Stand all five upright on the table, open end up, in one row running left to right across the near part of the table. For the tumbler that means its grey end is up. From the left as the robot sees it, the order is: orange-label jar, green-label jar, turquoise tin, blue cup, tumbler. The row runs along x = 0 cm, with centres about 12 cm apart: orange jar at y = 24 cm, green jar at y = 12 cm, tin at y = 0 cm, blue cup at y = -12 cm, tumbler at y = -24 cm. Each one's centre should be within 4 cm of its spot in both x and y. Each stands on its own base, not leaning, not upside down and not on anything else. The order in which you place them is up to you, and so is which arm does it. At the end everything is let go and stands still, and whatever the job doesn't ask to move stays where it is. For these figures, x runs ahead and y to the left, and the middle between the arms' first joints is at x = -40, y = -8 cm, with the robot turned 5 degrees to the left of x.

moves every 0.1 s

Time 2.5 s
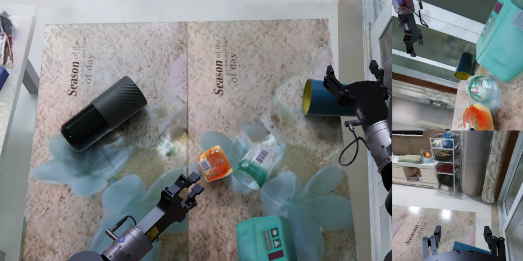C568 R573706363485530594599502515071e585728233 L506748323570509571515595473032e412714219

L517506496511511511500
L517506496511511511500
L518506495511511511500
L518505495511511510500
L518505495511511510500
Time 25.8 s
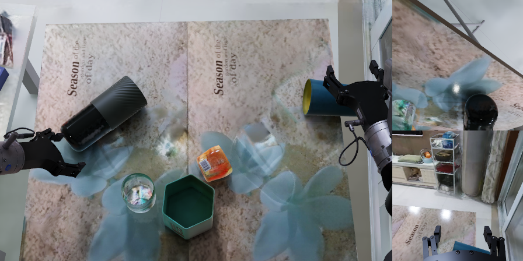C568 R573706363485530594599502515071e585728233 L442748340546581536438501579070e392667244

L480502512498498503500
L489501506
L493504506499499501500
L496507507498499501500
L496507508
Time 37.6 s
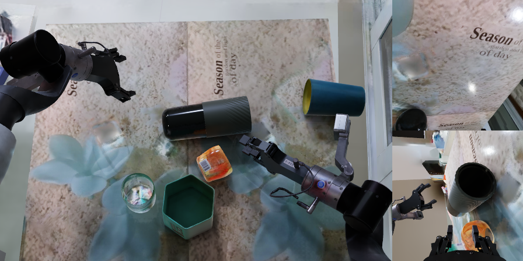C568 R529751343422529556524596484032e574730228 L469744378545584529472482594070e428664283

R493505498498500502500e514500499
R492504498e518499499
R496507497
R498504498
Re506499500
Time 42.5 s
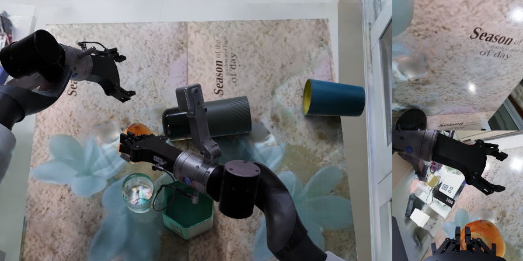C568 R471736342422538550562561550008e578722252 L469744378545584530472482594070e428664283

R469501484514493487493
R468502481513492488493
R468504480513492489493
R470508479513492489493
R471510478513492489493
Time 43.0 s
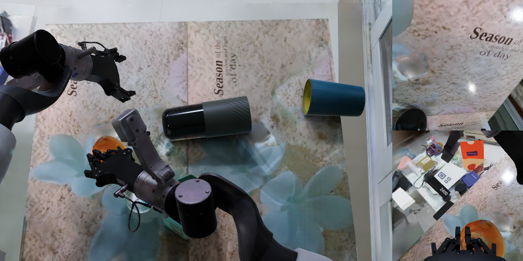C568 R456738333425544550565532569008e573719258 L469744378545584530472482594070e428664283

R481506486508495493493e493492511
R482508485508495493493e493492511
R481513484511495491493
R481512482508495492493
R484514485506496494493
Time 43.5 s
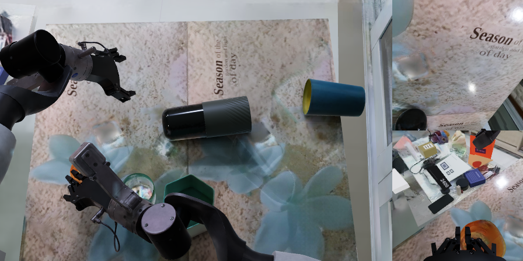C568 R446744324428547550561510579008e568716262 L469744378545584530472482594070e428664283

R487517488507496494493
R488519487506496495493
R492511492504498497493
R495510495e497496505
R497511497501499499493e498496505
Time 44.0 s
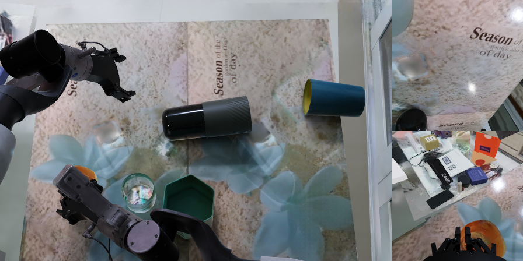C568 R441752320428548551558501581008e565715263 L469744378545584530472482594070e428664283

R499511499
R498508500
R498506499
R499506498
R499508498
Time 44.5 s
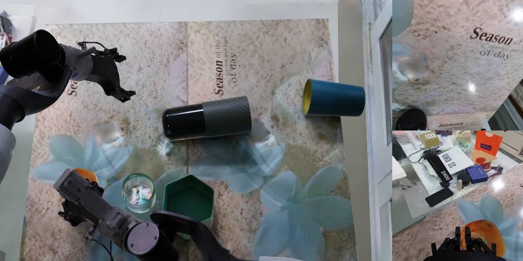C568 R441755320429548551558500582008e564715263 L469744378545584530472482594070e428664283

R499509499
R499508499e499497503
R499504499500500499525e499497504
R500500500501500499525
R499499500501500500520
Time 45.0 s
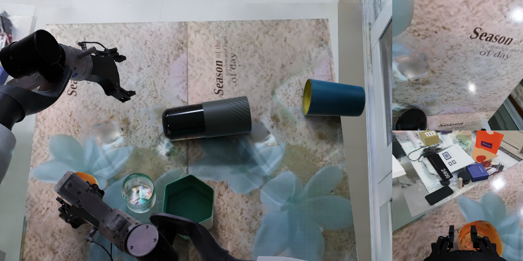C568 R441758320429549551558499582029e564714264 L469744378545584530472482594070e428664283

R499500500501500500505
hold
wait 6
R506487496
R513474492
R526466502499499495500
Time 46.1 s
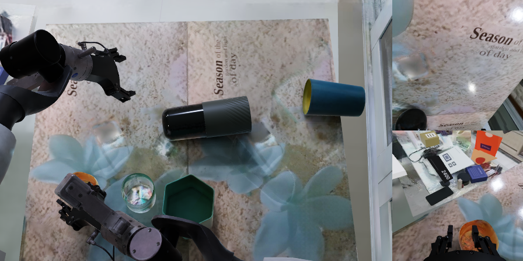C568 R444752317430550550557498582031e567714265 L469744378545584530472482594070e428664283

R536466514498498490500
R535470526500498489500
R531479527501499489500
R529485525501499488500
R518489517500499493500
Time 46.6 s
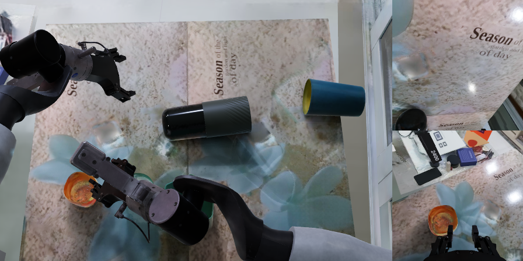C568 R460743326440565547554489584031e576706273 L469744378545584530472482594070e428664283

R519490518501499493500
R526494520500499489500
R530491527501499488500
R519492519501500493500e507475517
R520494518501500492500e508473516
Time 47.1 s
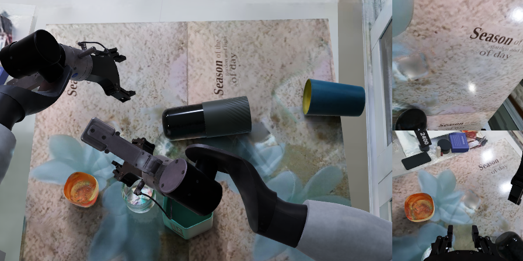C568 R471740334450574545550482585031e579697279 L469744378545584530472482594070e428664283

R527496521502499488500
R532494527502499487500
R520495517501500492500
R521496518502500492500
R526498519501499489500e505466513
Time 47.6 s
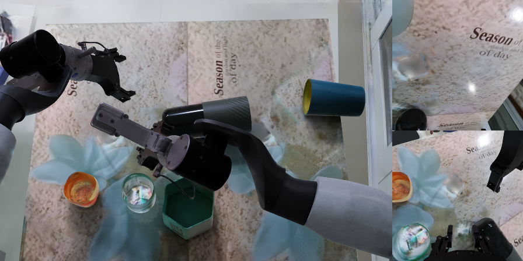C568 R483740342463581544544473586031e581686285 L469744378545584530472482594070e428664283

R533497526503500487500e505458514
R534494528504501487500
R534497525503501487500
R533498524503500487500
R533498523503501486500e497467506
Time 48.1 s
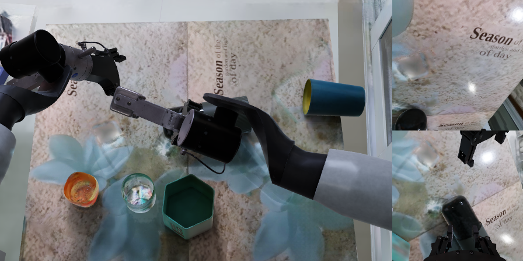C568 R498740351480586547537462585031e582672289 L469744378545584530472482594070e428664283

R534497523504501486500e494466505
R531495523505501487500
R532497522504501487500
R532500520504502487500
R531499520504502487500
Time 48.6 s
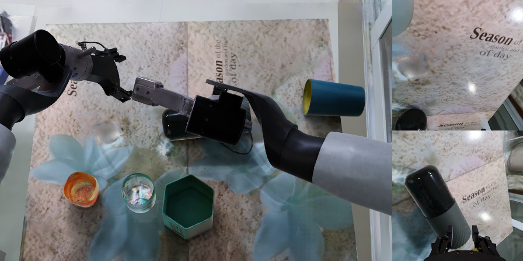C568 R516740362504585552528449581031e579660290 L469744378545584530472482594070e428664283

R531501518503502487500e487480501
R532501519504503487500e486481500
R531499520505502488500
R530503517505503488500
R532505517505504487500
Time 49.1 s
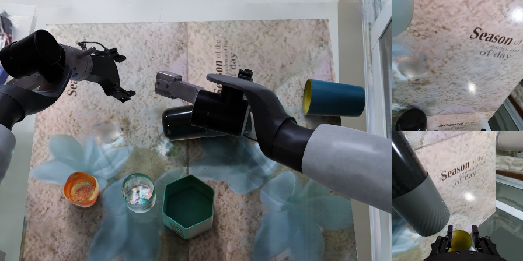C568 R532741371524578557519438577031e573656291 L469744378545584530472482594070e428664283

R529508514503504488500
R529512513503504488500e483505499
R530513513504504488500
R527512511504504489500
R518509506502503493500
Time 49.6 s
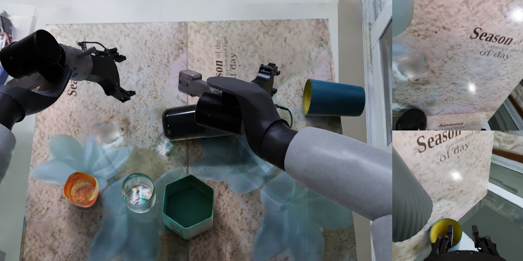C568 R546746377543568559511431572031e566660291 L469744378545584530472482594070e428664283

R513509504501502496500
R514508505501502497500
R514508504
R511507503500501498500
R510506503
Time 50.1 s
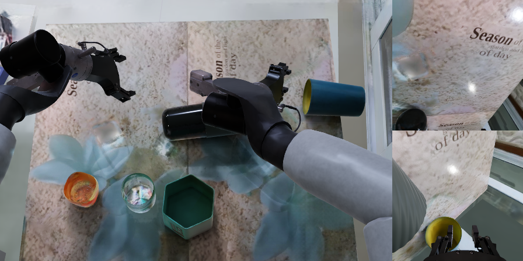C568 R552749379547565559509430571031e565664290 L469744378545584530472482594070e428664283

R507506502500501498500
R506505501
R506505501
R507504502500501499500
R507504502e503509499
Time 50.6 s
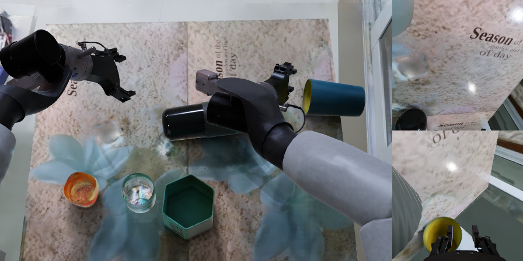C568 R555751380549564559509429570031e564665290 L469744378545584530472482594070e428664283

R503503500e503508500
R501504497
R502501498
R501501498
hold
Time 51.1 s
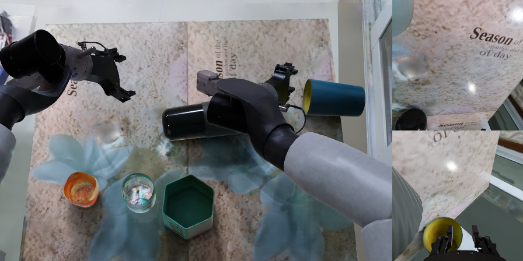C568 R556751380550564559508429570032e565667290 L469744378545584530472482594070e428664283

hold
hold
R510504501
R519507504500500501500
R523509506
R523510507
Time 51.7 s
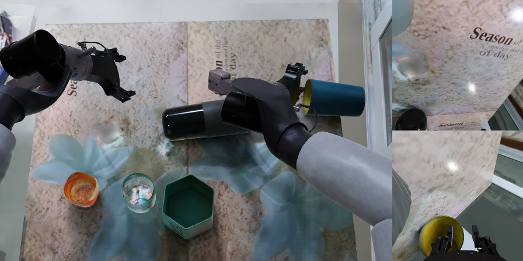C568 R562754381549565558509429570032e569668290 L469744378545584530472482594070e428664283

R519510507
R518508507
R511505505
R508503503e507507499
R503502501500500500468e506505499
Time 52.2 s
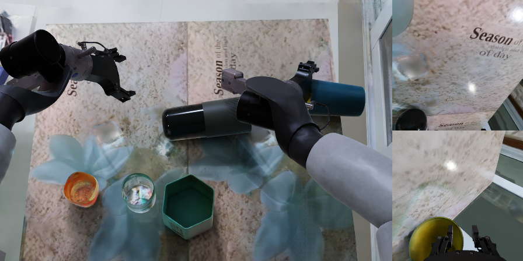C568 R568756384549564559508429570026e572670290 L469744378545584530472482594070e428664283

R502503498500501501468
R500501499500500500480
R500500500500500500491
R500500500500500500491
R500500500500500500491
R500494500
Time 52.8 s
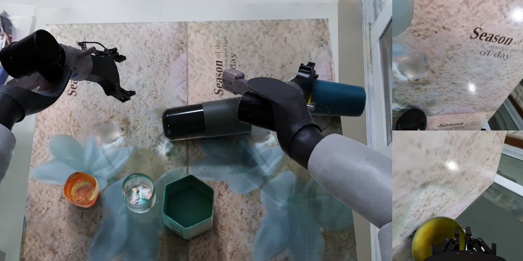C568 R569757383549564559509429570009e573670290 L469744378545584530472482594070e428664283

R500488500
R500480502
R500474503
R500482503
R500491503
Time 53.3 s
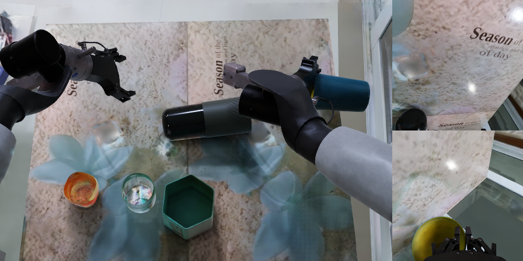C568 R569750383549564558509429570009e575665290 L469744378545584530472482594070e428664283

R500498501
R500498501
R500498501
R500498501
R500498501
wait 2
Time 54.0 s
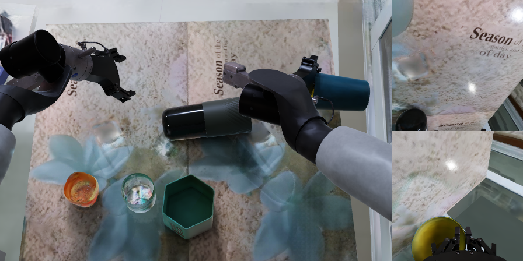C568 R569749384549564559509429570009e576664290 L469744378545584530472482594070e428664283

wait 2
R496495494498498504491
R493490488495495508491
R490484484494493512491
R487482480493492514491
R486483478492491515491
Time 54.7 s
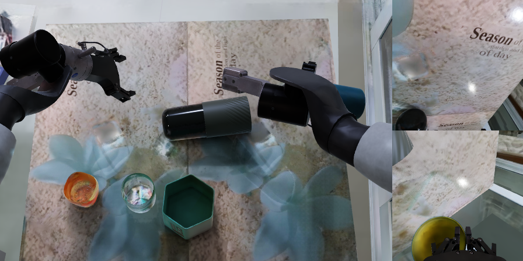C568 R563745376530577556513439578009e589654288 L469744378545584530472482594070e428664283

R486484478492491516491
R487486477492491516491
R487487477493491515491
R487489477493492515491
R487490477492492515491
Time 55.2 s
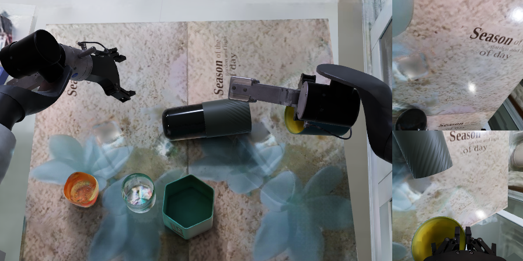C568 R555739364498588547516454588009e605645281 L469744378545584530472482594070e428664283

R487491477492491515491
R487491477492491515491
R488492477492492515491
R488492477493492515491
R487493477492491515491
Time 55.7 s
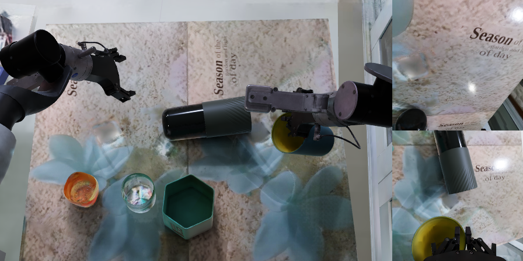C568 R548735352467589532511470595009e616644275 L469744378545584530472482594070e428664283

R487494476492491515491
R488495477492492515491
R488497475491492515491
R487497476491492515491
R488498476491492515491
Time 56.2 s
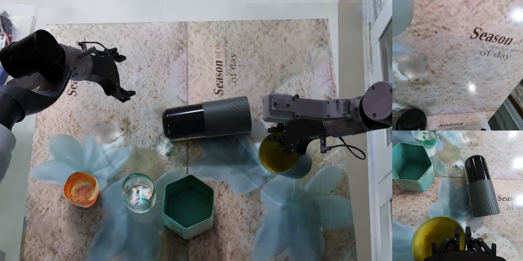C568 R540731340439578512502486599009e621649271 L469744378545584530472482594070e428664283

R488500476491492515491e507521497
R488502476492492515491e505523498
R487504475491492515491
R488505474491491515491
R489510477492492513491
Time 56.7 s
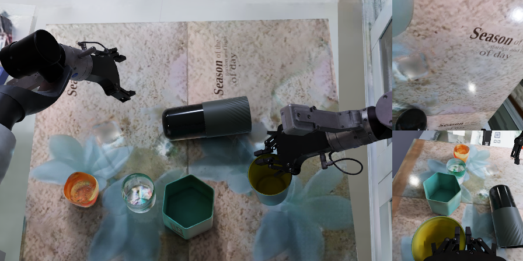C568 R533731328420559492489498599009e622658271 L469744378545584530472482594070e428664283

R490514481493494511491
R493511488495496507491
R497512493498498503491
R498512496
R498513496499499501491
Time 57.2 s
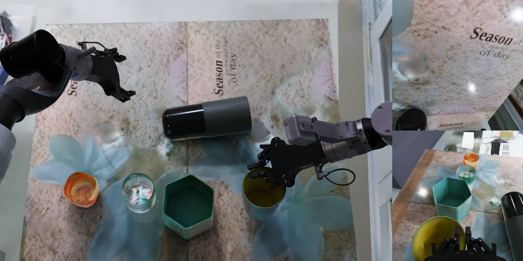C568 R530736324415551486484501599009e620664272 L469744378545584530472482594070e428664283

R498511496
R499509496
R499508497
R500509498
R500510498
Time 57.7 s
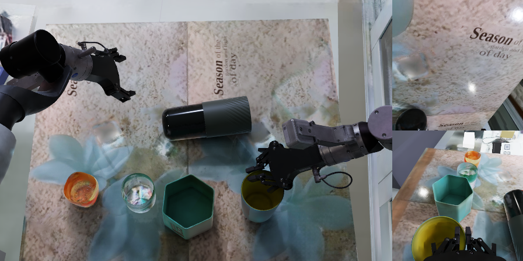C568 R530739323415551485484501599009e619665273 L469744378545584530472482594070e428664283

R500510498
R499506498499499501523
R499504498499499501523
R499502498499499500519
R499502498500499500505
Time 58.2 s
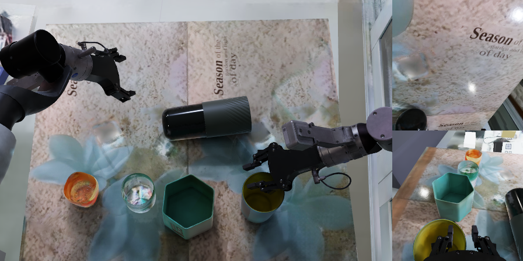C568 R530741323415550484483502599031e618667274 L469744378545584530472482594070e428664283

R500501498
R500501498
R500502498
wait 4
R507488502
R513477503
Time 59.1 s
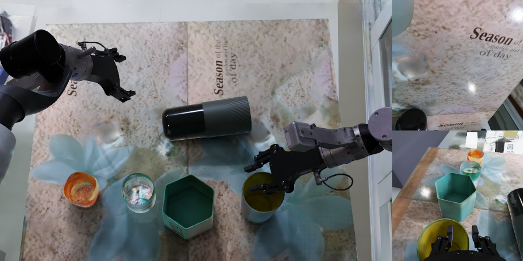C568 R532739322415550483482502598031e619666273 L469744378545584530472482594070e428664283

R517474515506502500500
R517478522512502500500
R512492526516502499500
R506503527518503499500
R504509526518503500500
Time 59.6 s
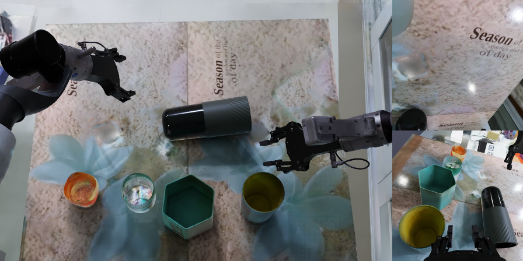C568 R538735334416554500486478596031e623663270 L469744378545584530472482594070e428664283

R505511524517503500500
R505513523516503499500
R505512523517502499500
R504512524517502499500e499513499
R504513524516503499500e498515499
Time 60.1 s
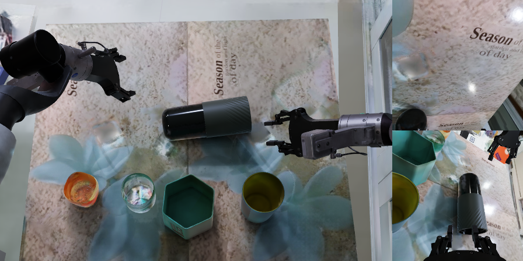C568 R541741347418553521489449585031e622666270 L469744378545584530472482594070e428664283

R503512524517503500500
R503512524517502499500
R503512524517502499500
R503512524517503500500
R503512522515503500500
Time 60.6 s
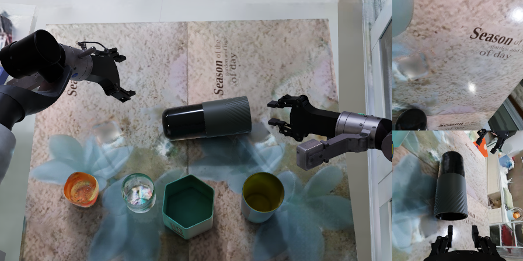C568 R543746360421545541491424565031e620672271 L469744378545584530472482594070e428664283

R502511518513502499500
R501508515510501499500
R497507511506501500500
R494505508504501500500
R493504505503501500500
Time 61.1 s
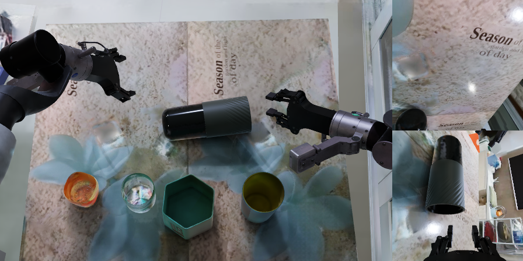C568 R543750365422540548491417554031e616677273 L469744378545584530472482594070e428664283

R494503506503501500500
R494503505
R494503505502500500500
R495503506503500500500
R496502504
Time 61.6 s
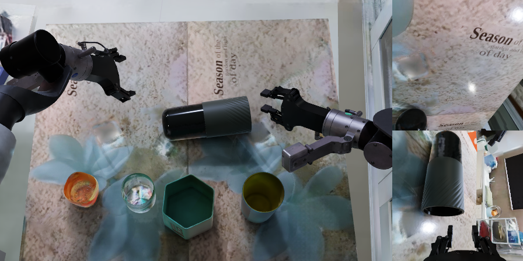C568 R540751368422538550491414550031e613679275 L469744378545584530472482594070e428664283

R498501501
hold
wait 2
R492501501
R485502502
R478504503
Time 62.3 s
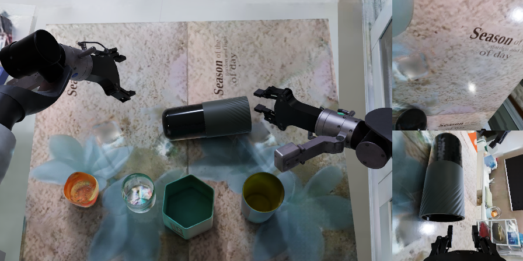C568 R536752369422537550491414550031e610680276 L469744378545584530472482594070e428664283

R477505504
R478505503
R482504503
R488503502
R493502502
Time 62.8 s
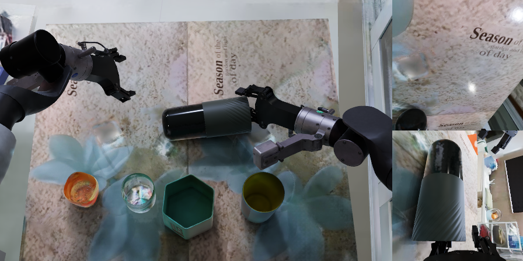C568 R528754370422537550491414550031e605682279 L469744378545584530472482594070e428664283

R497501501500501500468
R499500501500501500468
R500500500500500500480
R501500501500500500490
R501500501500500500490
